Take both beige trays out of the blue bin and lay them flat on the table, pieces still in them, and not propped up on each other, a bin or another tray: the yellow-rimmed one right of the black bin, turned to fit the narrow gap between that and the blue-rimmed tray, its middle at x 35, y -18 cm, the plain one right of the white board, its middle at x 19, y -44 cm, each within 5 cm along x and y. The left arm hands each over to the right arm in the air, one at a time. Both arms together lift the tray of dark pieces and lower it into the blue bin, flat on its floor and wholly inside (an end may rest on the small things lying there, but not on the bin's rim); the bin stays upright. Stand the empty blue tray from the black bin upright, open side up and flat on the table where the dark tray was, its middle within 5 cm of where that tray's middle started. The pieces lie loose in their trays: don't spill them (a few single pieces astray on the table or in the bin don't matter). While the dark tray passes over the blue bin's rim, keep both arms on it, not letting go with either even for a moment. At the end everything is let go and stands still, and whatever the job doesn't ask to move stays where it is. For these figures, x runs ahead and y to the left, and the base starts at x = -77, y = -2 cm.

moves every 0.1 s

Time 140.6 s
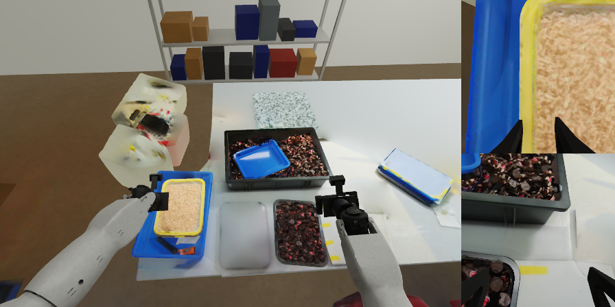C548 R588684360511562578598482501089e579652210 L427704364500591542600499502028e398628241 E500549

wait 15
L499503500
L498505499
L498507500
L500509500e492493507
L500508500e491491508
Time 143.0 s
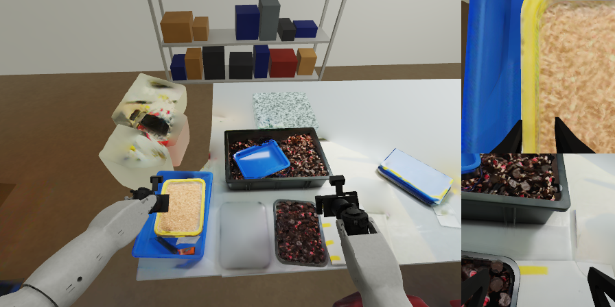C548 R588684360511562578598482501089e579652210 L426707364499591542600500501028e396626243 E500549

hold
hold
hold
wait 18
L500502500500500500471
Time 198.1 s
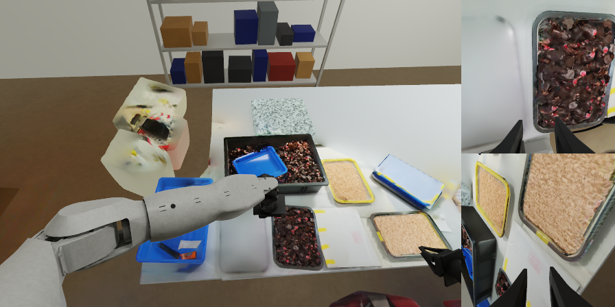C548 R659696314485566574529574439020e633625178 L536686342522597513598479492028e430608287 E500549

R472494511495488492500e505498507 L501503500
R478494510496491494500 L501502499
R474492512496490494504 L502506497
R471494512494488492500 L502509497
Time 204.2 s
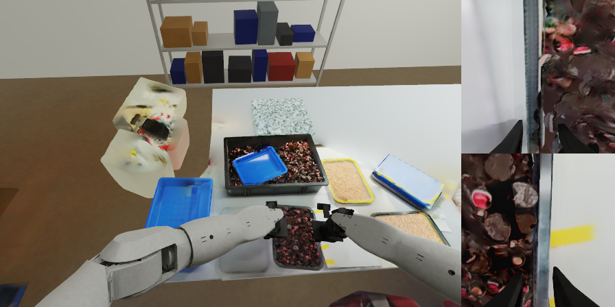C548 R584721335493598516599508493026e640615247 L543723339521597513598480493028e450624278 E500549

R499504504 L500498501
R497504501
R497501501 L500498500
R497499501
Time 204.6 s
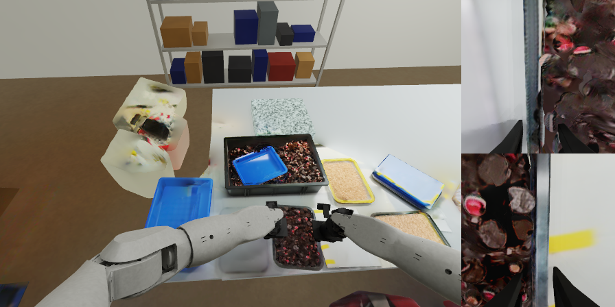C548 R584722336493598517599509492026e640616247 L543723339521597513598480493028e450624278 E500549

R498499501
R498499501
R498499501
R498498501
R498498501
R498498500
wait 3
R500499500499500501473 L500499500500501500471
R500499500499500501473 L500499500500501500471
R503499500500501499487 L498499500501500501485
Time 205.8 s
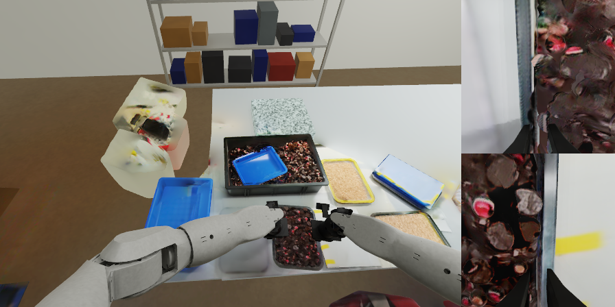C548 R583722336491598517599511492014e639616248 L544723339523597512597478493014e450624278 E500549

R503499500500501499487 L499498500501500501487
R503500499500500499487 L499499500500500501487
R503499499 L500499500500501500487
R502499500
L499498501
hold
R502499500
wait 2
R500495500 L501496500
R500492500 L500492500
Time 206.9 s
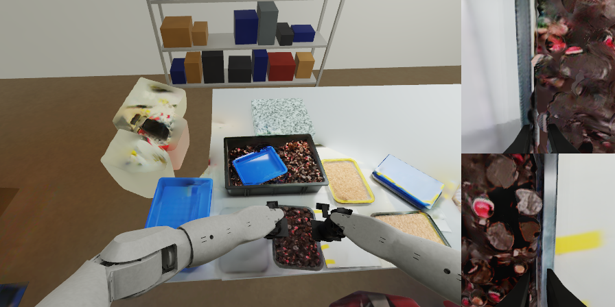C548 R583722336491598516599510492014e640616247 L544723338522597512597479492014e449624278 E500549

R500483500 L501481499
R503474500 L501473499
R502462504 L500463500
R501455507 L497456504
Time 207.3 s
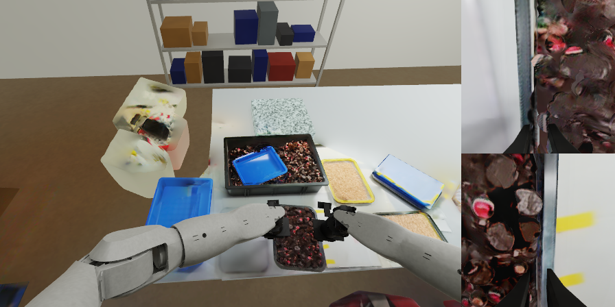C548 R582714333492599514599509492014e643613246 L543714336522597511598479492014e444622279 E500549

R487461507 L485461503
R475469506 L472470502
R465482504e493498515 L462484500500499500490
R460491502e488502518 L458493499
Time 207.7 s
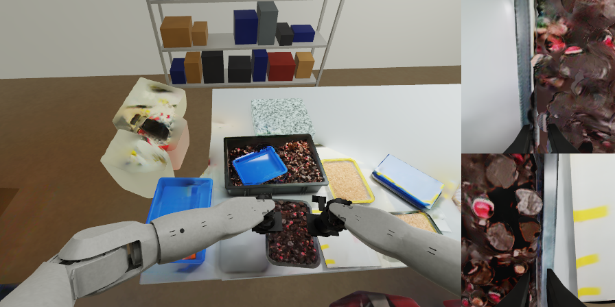C548 R571705338492598515599509492014e641612252 L533706340522597512597479492014e431620283 E500549

R461490506 L459496500
R462492504 L460496500
R460493503501499501490 L460496499
R460493503 L460496499
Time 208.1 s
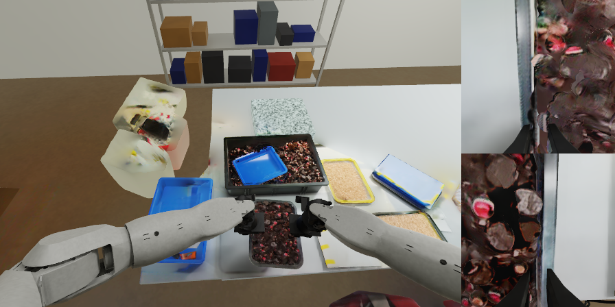C548 R555705337492599515599509492014e633616257 L516706339522597512597479493014e417616279 E500549

R475494504e491497516 L475497499
R475495503e491495518 L474497500e481495491
R472490507 L468496500500498500490
R463491506 L462494500
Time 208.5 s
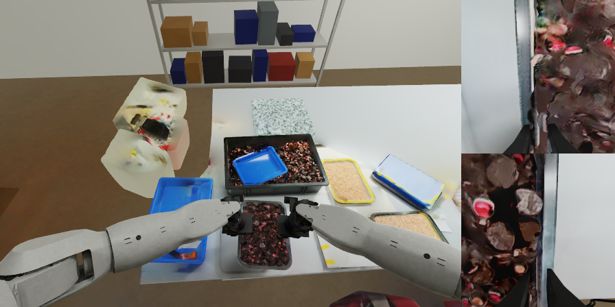C548 R549704332492599515599509493015e632616258 L510705334523597512597478493014e413614272 E500549

R473493504 L470497501
R474495503e489492521 L471497500
R471494503500499500490e489484531 L468496501
R463489509 L462495500
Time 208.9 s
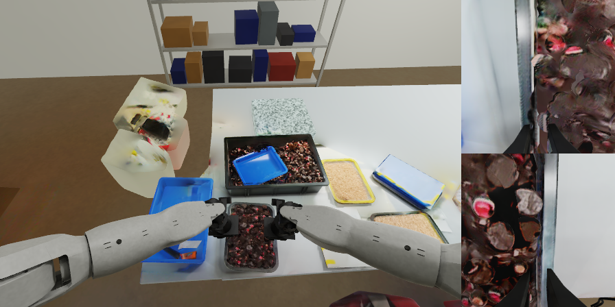C548 R536704330492599515599509493015e626615266 L497705332522597511597478494014e404611268 E500549

R475488511 L471494504
R475490507 L472494503
R471493505 L467495502
R462490507 L460496500
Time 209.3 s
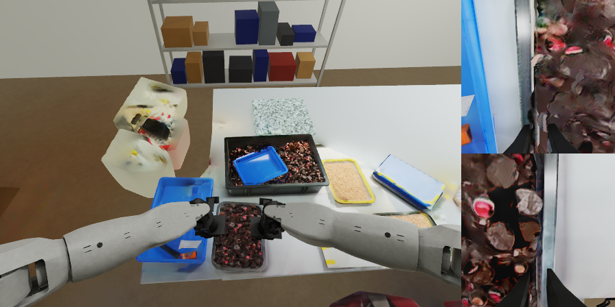C548 R525703330492599515599509493014e619612275 L486704332523597512597478494014e397607264 E500549

R474491507 L470496502
R475491506 L472496501
R472493504 L467496500500499501490
R463491506 L460496500
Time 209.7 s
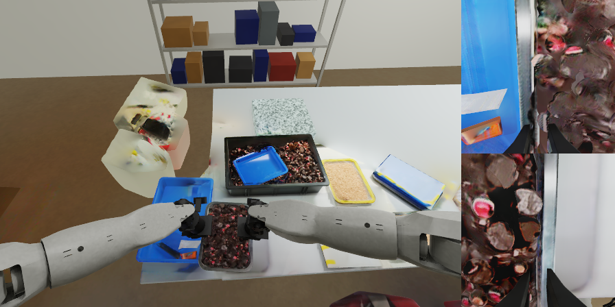C548 R514703330492599515599509493014e611610282 L475704332523597512597478494014e391603260 E500549

R473491506 L470496501
R474493505501499501490 L470496501
R471494504 L466496501
R463494503 L459496500501499501490e483489483
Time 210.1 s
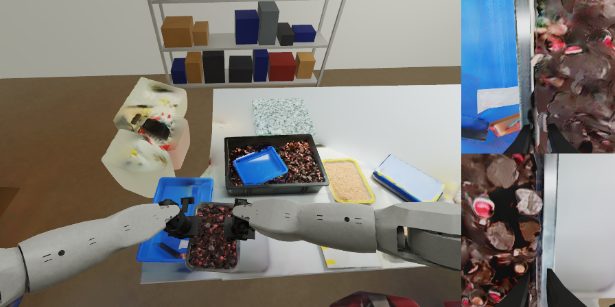C548 R503703330492599515599509494014e602609287 L464703332523597512597478494014e385600257 E500549

R459492510 L455496506e485489486
R462493516501498500490 L458496513
R468494515 L466497513
R471493522 L470496521
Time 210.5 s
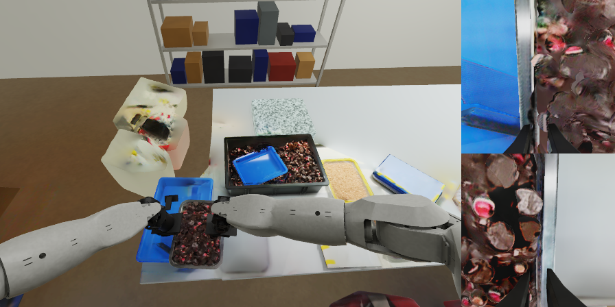C548 R489703333492599515599509495014e588609292 L450704335523597512597477495014e381597253 E500549

R473492530 L471496528
R473492534 L472495532
R473492534e465509496 L473495533
R474493534e463513491 L474495532500499501490
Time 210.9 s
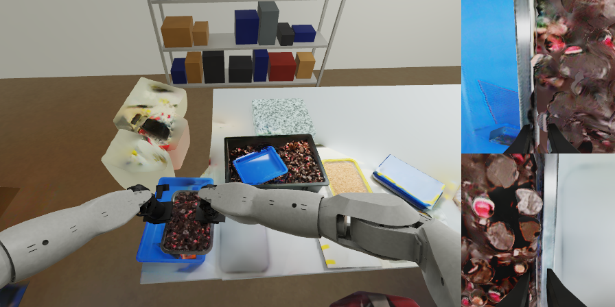C548 R479701346492598516600509496014e575611292 L441702347524596513597477496014e383595257 E500549

R474498529 L474497530
R484500515 L483500517e504491514
R486497516e476503495 L486499515e504490514
R488495522e475503494 L484494521
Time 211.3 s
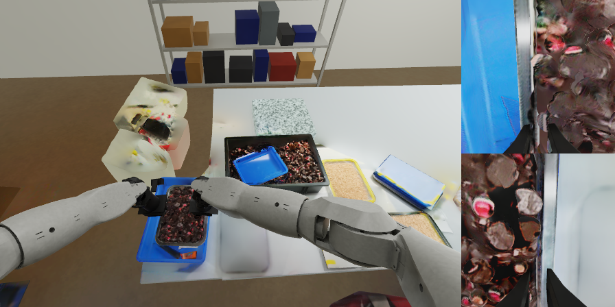C548 R473702353492599515600509497014e564613290 L435703354524596512597477496014e385594262 E500549

R486495522 L482495521
R487496516 L486497515
R489495513 L490497512
R492494512 L492496511e503492509
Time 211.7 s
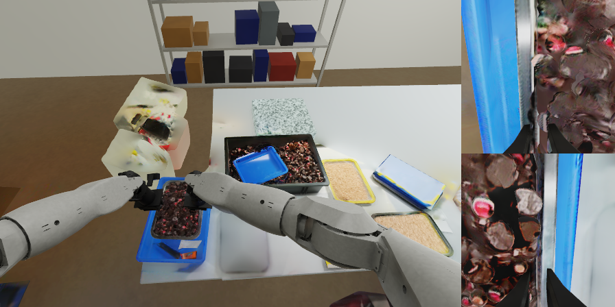C548 R469702357492599515599509496014e556613289 L430703358523597512597478496014e387594264 E500549

R493493512e487499497 L493496511e502491509
R493493512e487500496 L493494512
R493495510 L493496510
R493497507 L493499506
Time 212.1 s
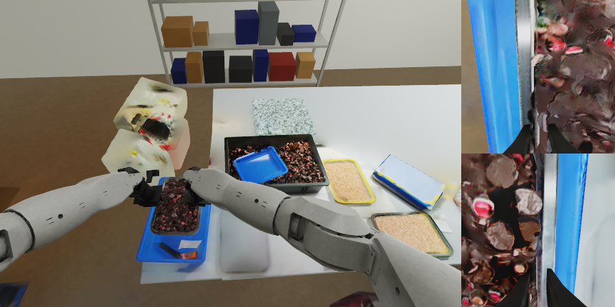C548 R467702361492598515600509496014e551613288 L428703362523597512597478496014e388592268 E500549

R494496508 L493498506
R495495508 L494496506
R497493507 L497496505
R498493505 L498496503
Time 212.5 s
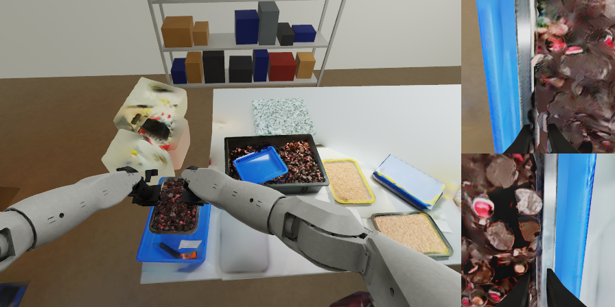C548 R466702362492598515600509496014e548612288 L427703363523597512597478496014e388592268 E500549

R499494504 L498496503
R499494505 L498496503
R499494505 L499497502
R499495504 L498497501
R498496502 L498499500
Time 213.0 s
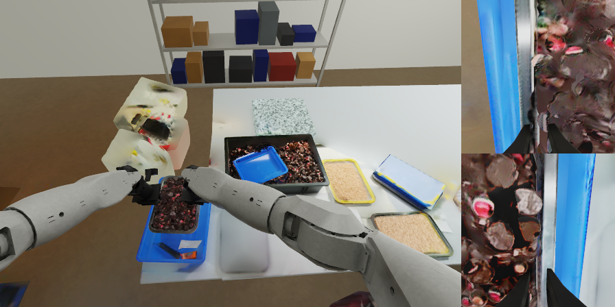C548 R466701363492598516599509496014e548612288 L427703363523597513597478496014e389592269 E500549

R499497502
R499497502
R499497501
R499497501
R501503500 L501504499
R502509500 L502509499
R503518498 L503519499
R506526495 L505525499
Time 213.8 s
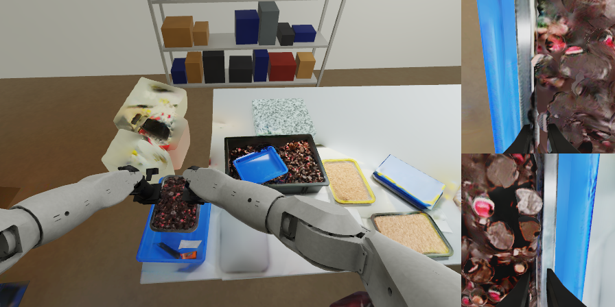C548 R466705364490598517599511496014e546612288 L427705365522597514598478496014e391594270 E500549

R504529493 L504528497
R501527492 L502526496
R502519494 L501517498
R500514495 L500512499
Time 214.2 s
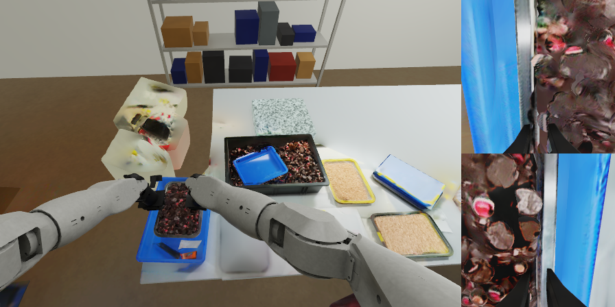C548 R467713363491598516599510496014e541613285 L428714364523597513597478496014e395598271 E500549

R499512497 L500512498
R501512497 L501511499
R502511496 L501509500
R501510495 L501509499
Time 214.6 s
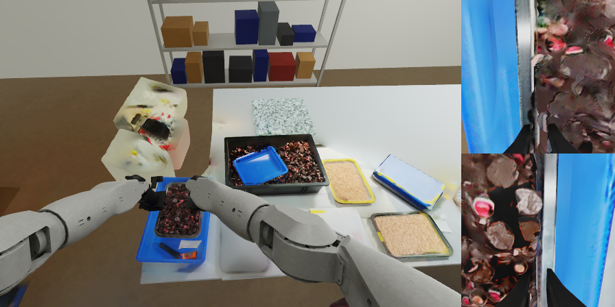C548 R467717364490598517599511496014e535612283 L428718365522597513598478496014e398600272 E500549

R500510495 L501508498e505508497
R500507495e488498494 L501505498e503506496
R501504495e495499497 L500503496e501502497
R502503495e500499500 L501502497e500500499
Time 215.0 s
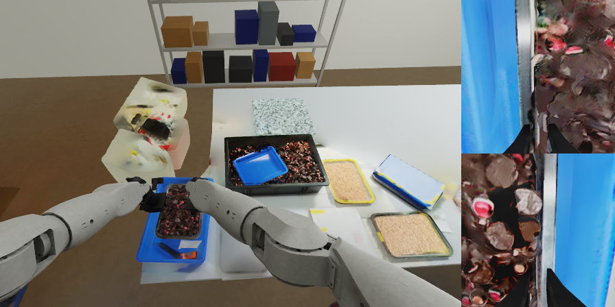C548 R467719364490598516599510496014e530611281 L428720364522597513598478496014e400602272 E500549

R502505497 L501503499
R502507498 L501505499
R501504498 L501504499
R500502497
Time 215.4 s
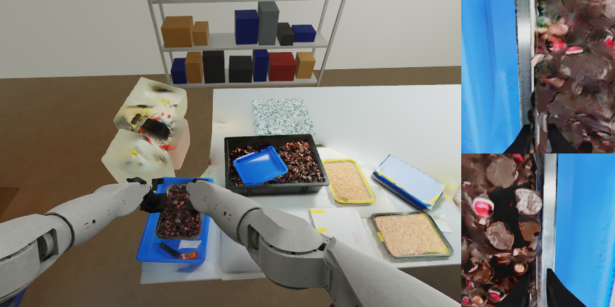C548 R467720364490598517599511496014e528611280 L428721365522597513598478496014e400603272 E500549

R500502496
R501502497
R501502496
R501502497
R501501498
